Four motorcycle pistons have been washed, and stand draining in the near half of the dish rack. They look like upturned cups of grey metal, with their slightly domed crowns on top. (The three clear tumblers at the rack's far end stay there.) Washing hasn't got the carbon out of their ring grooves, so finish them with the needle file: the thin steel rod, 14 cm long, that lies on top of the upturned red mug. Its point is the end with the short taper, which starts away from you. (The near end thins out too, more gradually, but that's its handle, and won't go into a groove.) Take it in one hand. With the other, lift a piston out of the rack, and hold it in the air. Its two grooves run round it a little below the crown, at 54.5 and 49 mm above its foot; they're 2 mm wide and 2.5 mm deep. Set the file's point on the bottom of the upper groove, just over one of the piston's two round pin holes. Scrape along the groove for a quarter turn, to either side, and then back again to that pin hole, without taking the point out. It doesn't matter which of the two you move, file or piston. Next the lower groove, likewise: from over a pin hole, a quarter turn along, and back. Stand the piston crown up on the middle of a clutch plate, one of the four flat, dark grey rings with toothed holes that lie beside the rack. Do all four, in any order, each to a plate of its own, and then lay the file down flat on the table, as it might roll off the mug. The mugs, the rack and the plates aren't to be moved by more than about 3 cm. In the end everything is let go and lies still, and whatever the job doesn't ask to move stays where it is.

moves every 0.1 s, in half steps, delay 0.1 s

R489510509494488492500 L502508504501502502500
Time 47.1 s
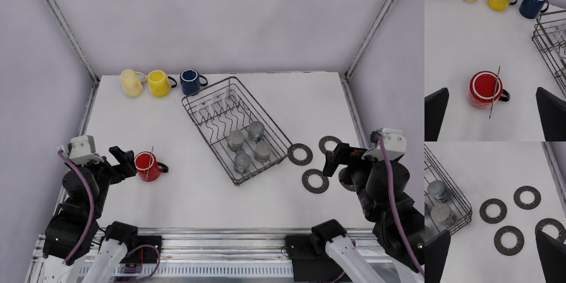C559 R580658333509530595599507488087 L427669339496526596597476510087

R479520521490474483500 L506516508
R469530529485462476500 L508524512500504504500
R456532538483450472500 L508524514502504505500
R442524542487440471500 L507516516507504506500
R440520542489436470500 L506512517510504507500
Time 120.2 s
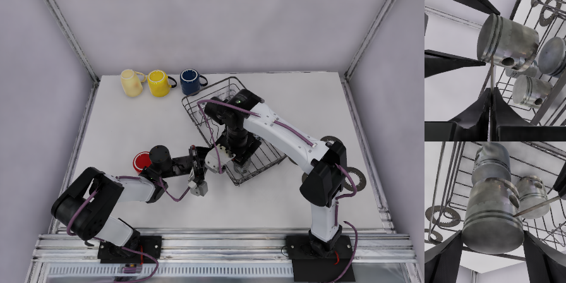C559 R517696358500600500420500560059 L500695356598502519506593463001

hold
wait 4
R502500510502490499490 L497502503
R506500517502478499490 L494502507500498500500
R511500524502478499490 L491500513500496500500
R516500526500482500490 L489500514500494500500
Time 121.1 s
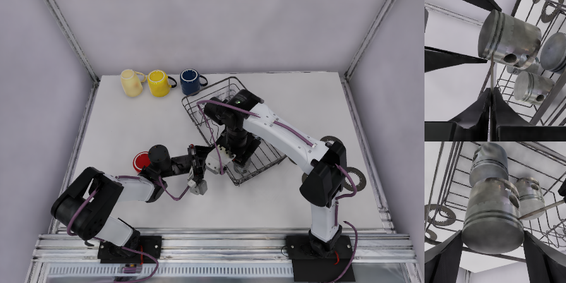C559 R516696358500600500417500555059 L499695357598502521506593463001

R525500531499488498490 L489500514
R530500533499492498490 L487502515500494500500
R553498529498510496490 L469502529500488500500
R573496526497528497490 L453502546500482500500
R574496519497546497490 L438500557500476500500
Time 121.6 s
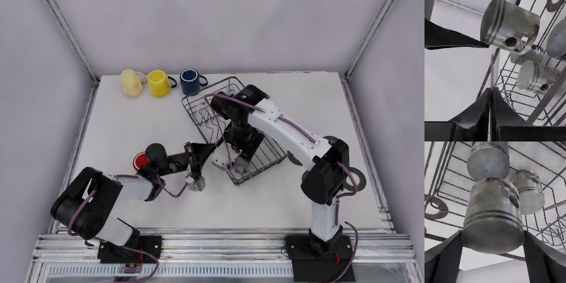C559 R520696363500600501414500552059 L495695362596502527508593463001

R568496509497554497490 L433502556500474500500
R555496499497560497490 L433500552500476500500
R550498495495562498490 L431500551499476498500
R554498498495566498490 L427500548499476498500
R556498499495568498490 L428500544500476500500
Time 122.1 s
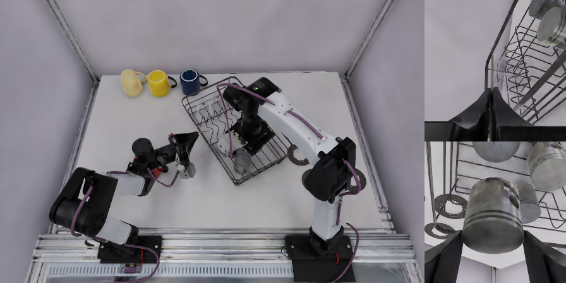C559 R529695367500600501432499574059 L480695373589502545515592465001

R554498498495568498490 L426500540500476500500
R550498495495568498490 L425500538500476500500
R549498496495568498490 L422500535500476500500
R548498498495568498490 L421500534500476500500
R548496498495568498490 L421500529500476500500
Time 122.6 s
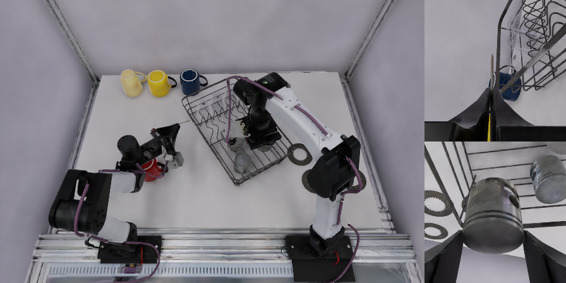C559 R538695368500600500463500593059 L464695382579502561522592468001

R547496501497568497490 L420500527502476499500
R545496502497568499490 L448500517500486500500
R544498504497568499490 L475500507502494499500
R542498505497568497490
R542498505497568497490 L505500498
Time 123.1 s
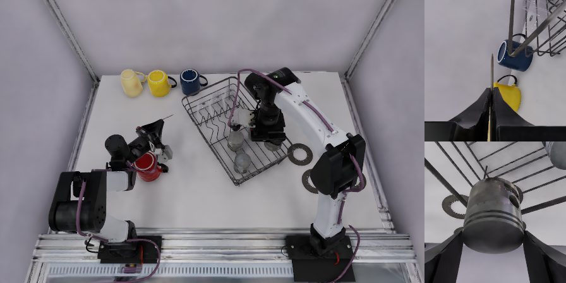C559 R545695368500600500499500600059 L451695386571502571526592471001

R540498506495568498490 L506500499
R542504505495568498490 L506500499
R542508505492568497490 L504500500
R542510505492568497490 L504500498
R540510506492566497490 L504498498
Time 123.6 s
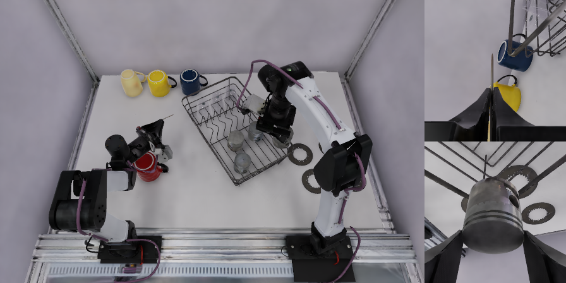C559 R552693369499600502535499594059 L451695387571502571526592471001

R539510509493566499490 L504498498
R539510509493566499490 L504500498
R539510509493568499490 L504502498
R538510507493568499490 L504502498
R538510507493568499490 L504502498
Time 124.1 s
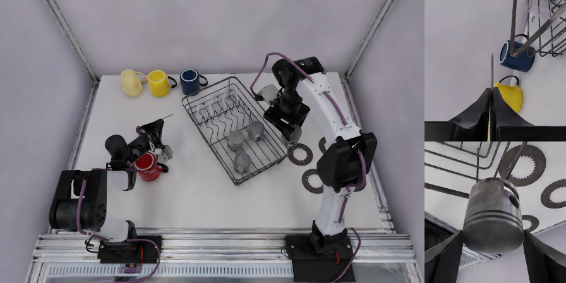C559 R559693371499600502566499575059 L451695387571501571526592472001

R538508507491566500490
R538508507491566500490
R538510507493566499490
R536510506496566500490
R536510506496566500490
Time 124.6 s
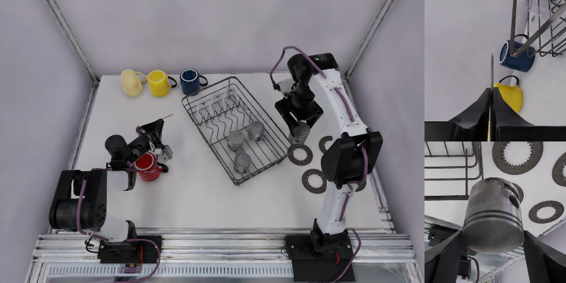C559 R566693372499600502589499546059 L451695387571501571526592472001

R536510508496566500490
R537510510496568500490
R538510511495568502490
R536512512495568502490
R534512513495566502490
